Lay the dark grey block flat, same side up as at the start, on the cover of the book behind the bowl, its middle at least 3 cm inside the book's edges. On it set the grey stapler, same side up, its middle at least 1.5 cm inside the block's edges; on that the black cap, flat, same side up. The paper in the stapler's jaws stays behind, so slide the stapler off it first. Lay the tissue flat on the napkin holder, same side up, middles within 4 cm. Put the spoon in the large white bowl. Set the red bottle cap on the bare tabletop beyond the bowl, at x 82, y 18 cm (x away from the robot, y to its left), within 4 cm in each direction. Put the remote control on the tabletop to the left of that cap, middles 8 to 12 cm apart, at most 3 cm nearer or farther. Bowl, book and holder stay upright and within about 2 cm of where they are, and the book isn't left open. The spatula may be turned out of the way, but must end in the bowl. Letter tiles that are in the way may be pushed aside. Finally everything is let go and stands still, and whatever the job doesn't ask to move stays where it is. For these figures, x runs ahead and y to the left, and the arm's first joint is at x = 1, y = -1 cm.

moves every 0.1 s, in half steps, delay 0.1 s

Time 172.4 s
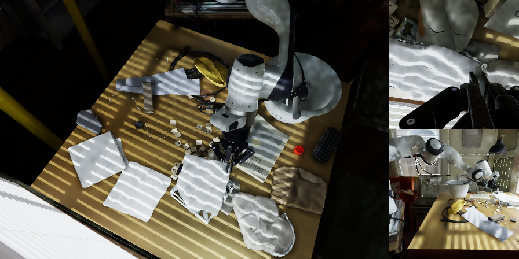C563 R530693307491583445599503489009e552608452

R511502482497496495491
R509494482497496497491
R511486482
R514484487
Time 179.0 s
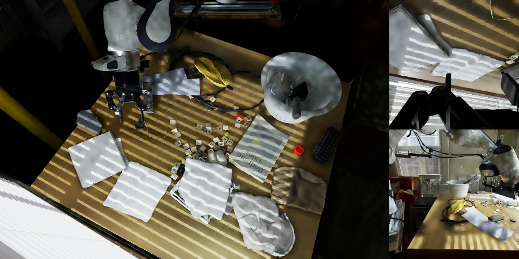C563 R450680345502577436600500504066e504578471

R406516503489490501505
R396520502489490501505
R407518499489492501500
R402520500489492503506
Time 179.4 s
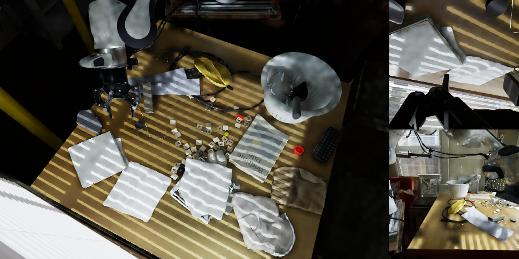C563 R440683349505576435600500507071e498581473

R398522501489492503505
R391524503489492503505
R402520500489492503500
R398522502489492503506
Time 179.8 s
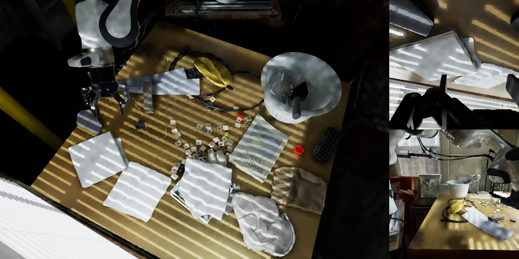C563 R430686352506575434600499508077e493586475

R395524504489492503506
R390526507488492505500
R398524507490492506500
R405522507490494506505
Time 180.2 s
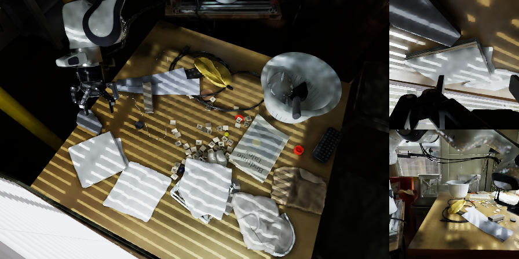C563 R419689355508573433599499511083e488593476

R412520504492494506505
R418516502492494506500
R424514504492494506500
R432514504494494507500
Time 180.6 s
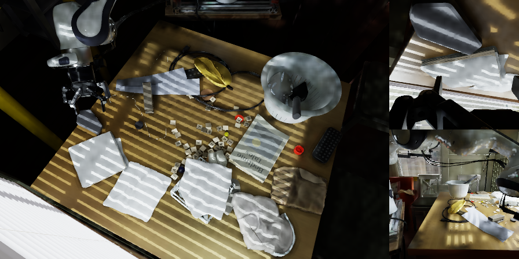C563 R412691357509572431599499512088e484600477

R438512506494494507500
R443512505494496507500
R444510507494496507500
R446510508496496505500
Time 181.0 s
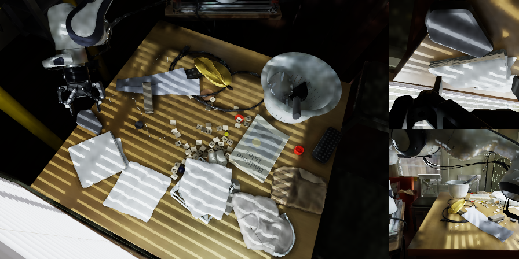C563 R408693357510571430599499513088e483606477

R445510510496496505500
R449510511496496505500
R456508508496498505500
R462508508
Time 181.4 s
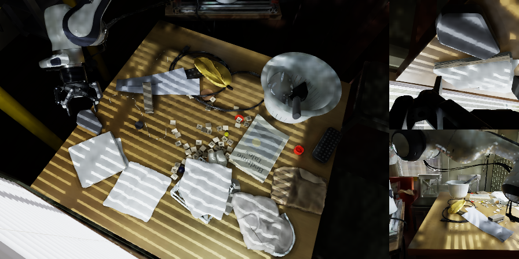C563 R405693357510571430599500515088e482609478

R465504507
R467504507
R469502508
R469500508
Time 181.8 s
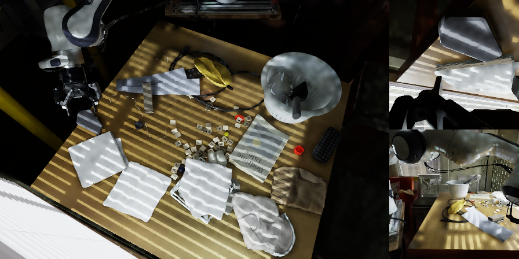C563 R405695358511571431599500515088e482612478

R470488502496502505500
R474476495495502505500
R482468491495500505500
R491474489
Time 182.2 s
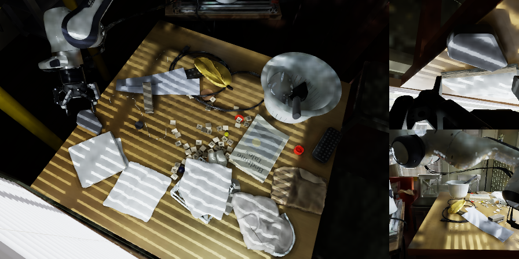C563 R402696359509571430599501515088e482615478

R498484493
R503496497
R504504499
R504504501
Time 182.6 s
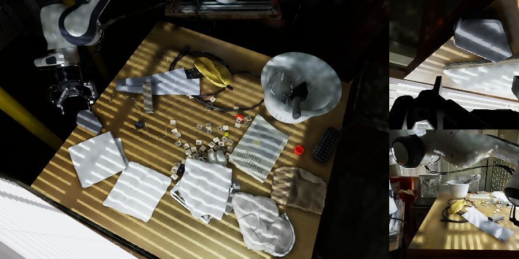C563 R401694358509570429599502515088e482615478

R501504502
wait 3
R504522501500502500500
R506540500
R506550500498504499500
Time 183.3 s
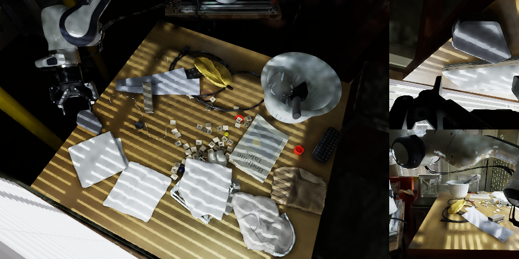C563 R402696358510570429599501515088e482616478

R504550499
R501542498
R497530497495502503500
R495520496495502503500
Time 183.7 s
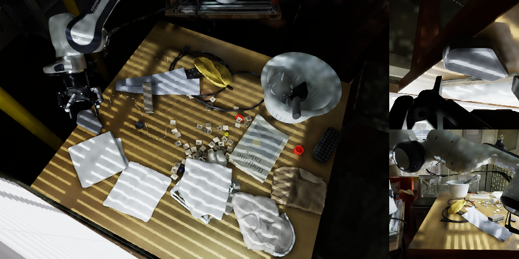C563 R404704359510571430599500515088e482619478

R492516498495502503500
R492514498495502503500
R493510496495502503500
R493510496495504503500
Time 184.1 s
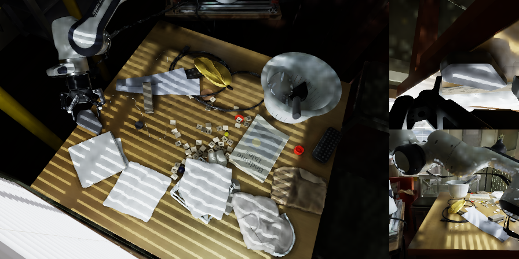C563 R404707360510571430599501515088e482621478

R493510494495504503500
R493508494495502503500
R493504494495502503500
R493500494495502503500
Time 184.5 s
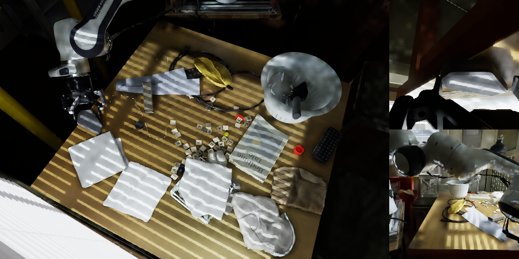C563 R404708360510571430599501515088e482622478

R491496493495502503500
R492496492496504501500
R491496493496504501500
R493496494
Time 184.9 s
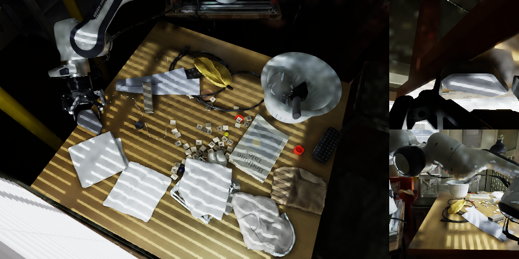C563 R404708360509570429599501514088e482622478

R497498495
R499500496
R501500496
hold
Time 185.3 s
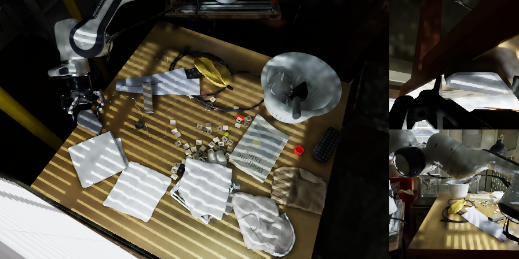C563 R403708360508569428599502513088e482623478

hold
hold
hold
hold
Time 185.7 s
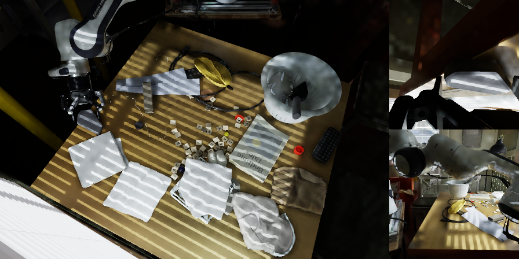C563 R403708359508569428599502513088e482623478

hold
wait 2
R499502502500500500460
R499502502500500500460
R499502502500500500460
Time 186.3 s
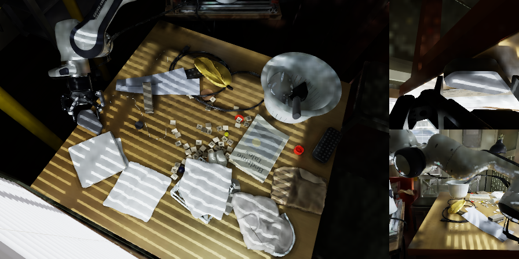C563 R403708359508569428599502513076e482623478

R499502502500500500460
R499502502500498500460
R499502502500498500460
R499502502500498500460
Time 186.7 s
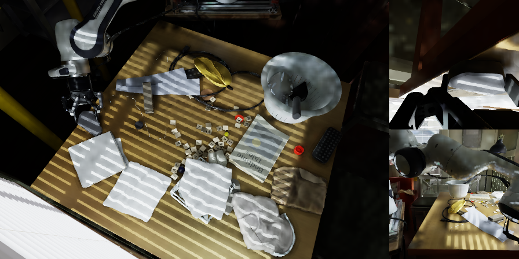C563 R403708359508569428599502513073e482623478

hold
hold
hold
R503502503
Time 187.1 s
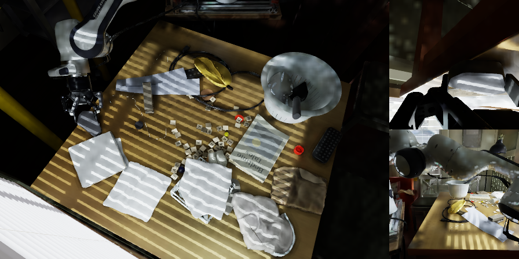C563 R403708359508569428599502513073e482623478

R503502503
R503502503
R503502503
hold
hold
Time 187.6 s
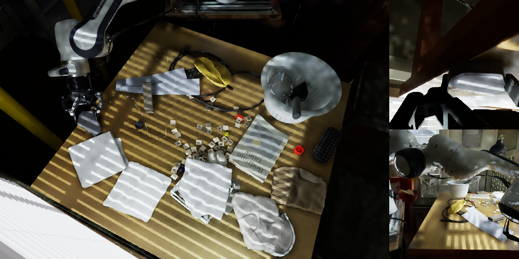C563 R403708359508569428599502514073e482623478

R495484509
R489468516
R495426517
R505384518
R540382505502498501490
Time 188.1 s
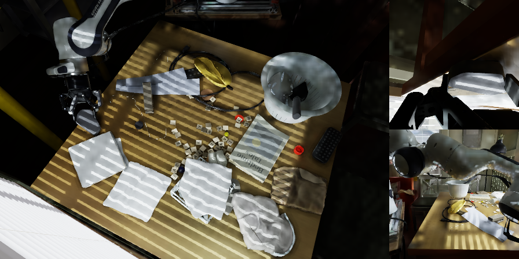C563 R401704360508568428599503514073e482619479

R574396496
R602422493506496500490
R594452499506498500490
R598464500508498502490
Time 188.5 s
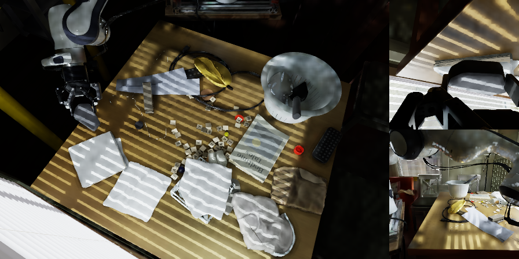C563 R409692357510568428599503517073e482604479

R598464500506500502490
R602460498505500504490
R587460500
R590456498505500504490
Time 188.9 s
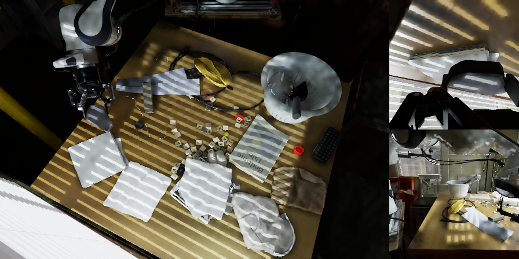C563 R421691355511569429598502518073e485595478

R594456499505500504490
R601454497505500504490
R587458500505500504490
R589456500505500505490
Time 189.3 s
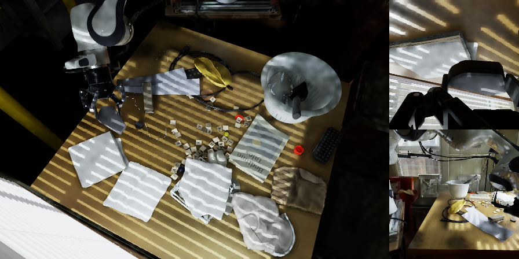C563 R433688352513570430598502520073e489588477

R592456499505500505490
R601454497505500505490
R585458501
R587458500
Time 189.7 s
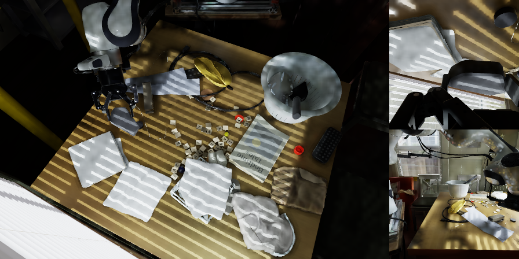C563 R445685349513571431597503522073e493583476

R589458500505502504490
R598458498505500504490
R582460502
R587462501503504503490
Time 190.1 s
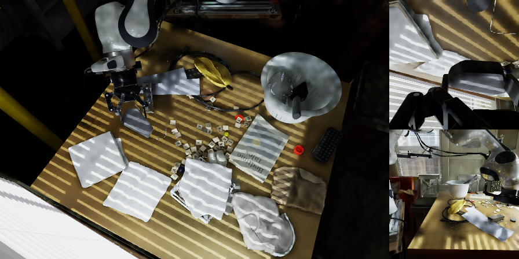C563 R457683346515572432597504525073e497579475

R589464500503504503490
R598464498506504502490
R583466500506504502490
R585466501505504504490
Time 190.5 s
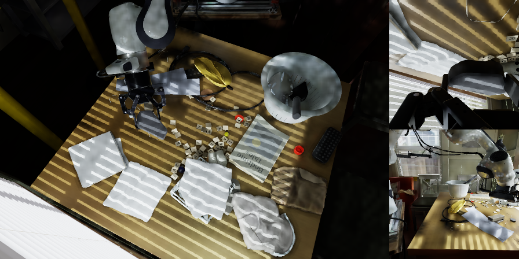C563 R469682343516573433596504527073e502576473

R587468501505504504490
R594470499505504504490
R581472502503506503490
R583474500503506503490
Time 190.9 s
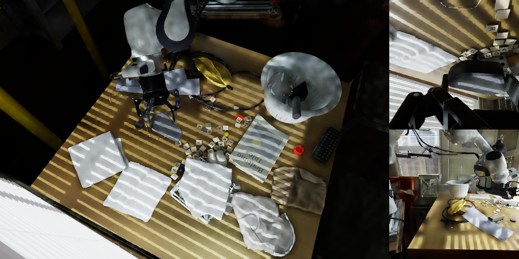C563 R481681340516574434596504529073e507574471

R585476501503504503490
R594476499505504504490
R579474501503504503490
R581476500503504503490
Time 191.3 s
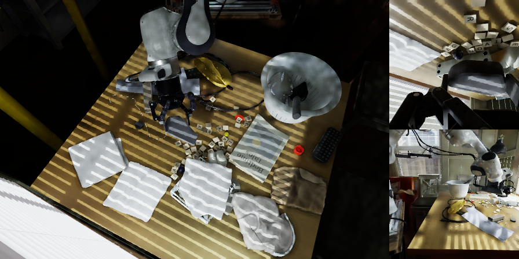C563 R494682337517574435595504530073e511574469

R581480500505504504490
R587484500505504505490
R570482501505504505490
R575484500504504507490
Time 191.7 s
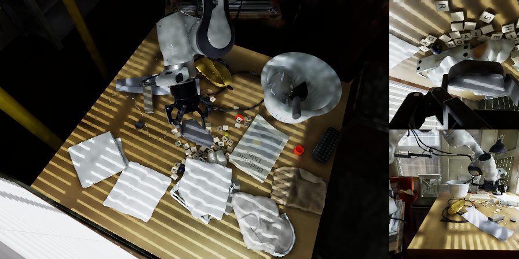C563 R506683335518575437595504532073e517574467

R575488498505504505490
R582490496503504505490
R568490496503504505490
R570492495502504507490
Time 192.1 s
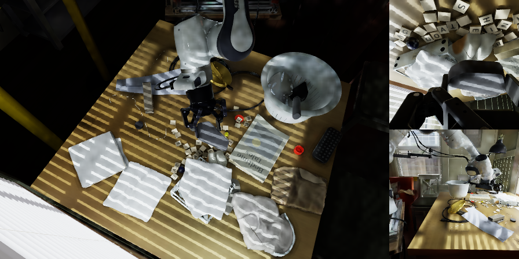C563 R518683333519576438594504533073e523574465

R573496491502504507490
R583500486502504507490
R568496486500504506490
R572496481500504506490
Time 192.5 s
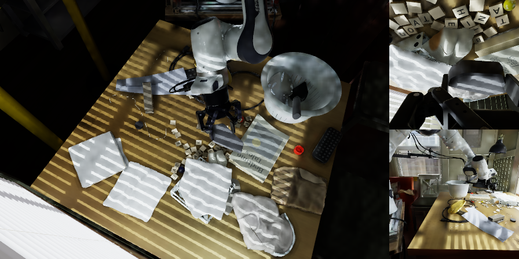C563 R530686332519578440594504535073e530575463

R571494476499504504490
R579496470499504504490
R566494473497504503490
R563506474497504503490
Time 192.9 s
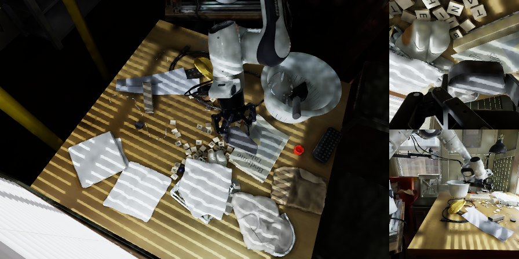C563 R542687330519579442593504537073e536577461

R552514477497506503490
R546520478497506503490
R531512480497506503490
R519512483495506503490
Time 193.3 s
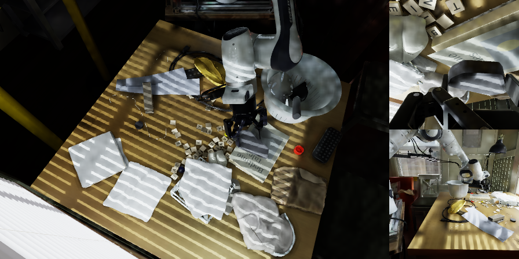C563 R549692329519580443593504538073e541580459

R508510486495508503490
R504510487495508503490
R506506487493506502490
R508502486494506500490
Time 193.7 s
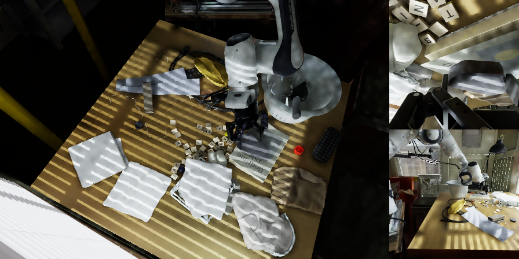C563 R550697329518580443593505537073e542583458

R510500488494506500490
R508498488494504500490
R503498488494504500490
R502500492494504500490
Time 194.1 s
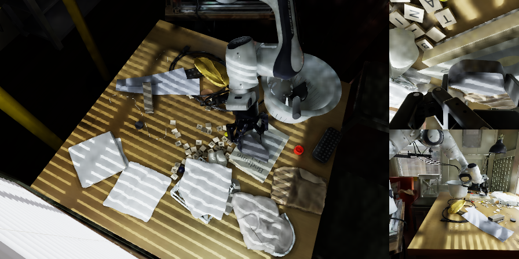C563 R551699329518580443593505536073e542585457

R502500492496504501490
R502500494
R502498494
R501498496
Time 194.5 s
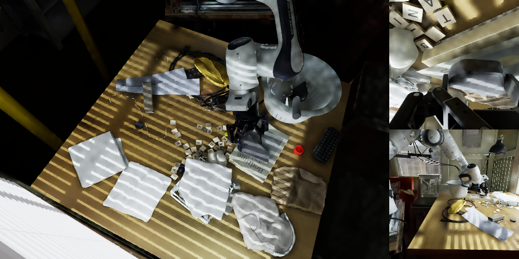C563 R551699328518580442593505536073e542586457

R501498496
R501498496
R501498496
hold
R501498498498502499515
R500500500498502499515
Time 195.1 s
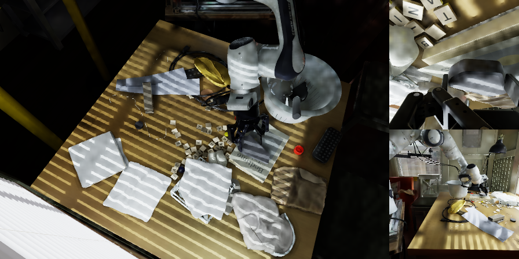C563 R551699328516579441593507535073e542586456

R500500500501502498515
R500498500501500498510
R501492498
R501490496
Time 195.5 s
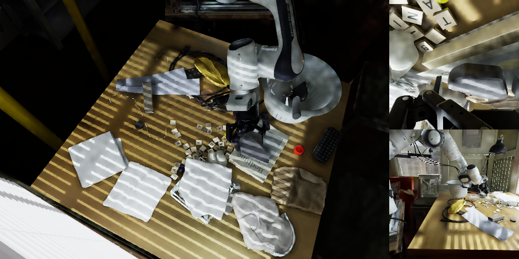C563 R551700328516579441594507535088e541587456

R502490499
R502494501
R503496503
R501496502
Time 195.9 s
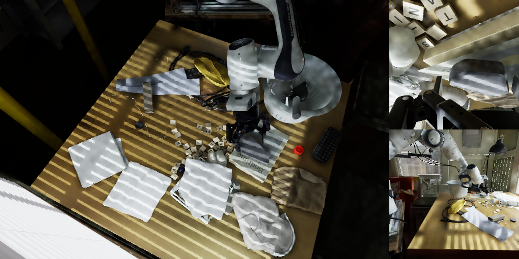C563 R551699328517579440594506534088e541587456

R501496502
R501496504
R501498504
R501498504
R501498504
R501498504
R501498504
R501500504
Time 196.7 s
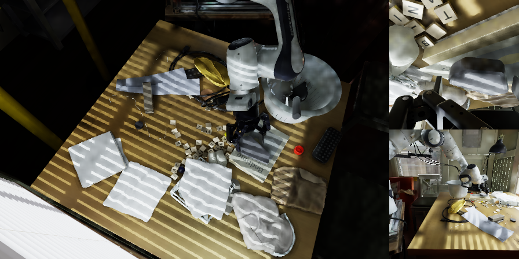C563 R551699327517579441594506535088e541587456

R501500504
R501502504
R499502504
R499502504
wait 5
R498468501
R498436501
R475424516510504503500
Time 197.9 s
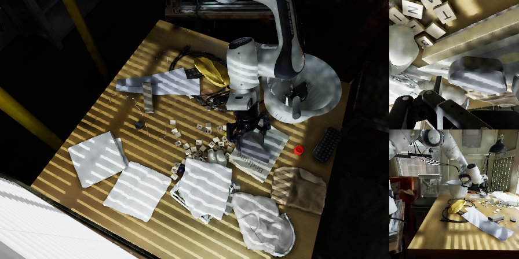C563 R551696328517579441593506535088e542584458

R454426531517506505500
R445440541521506506500
R437456549523506506493
R431472553526506505493
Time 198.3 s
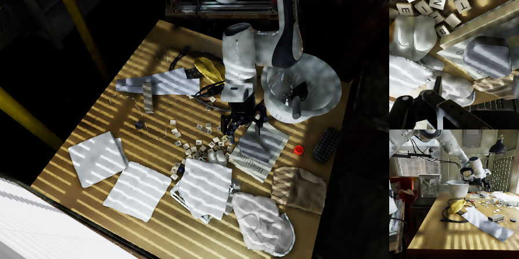C563 R542686331515584447594505534087e544575461

R426480556528508506494
R444486543521506506500
R447484541521506506500
R449482540521506506500
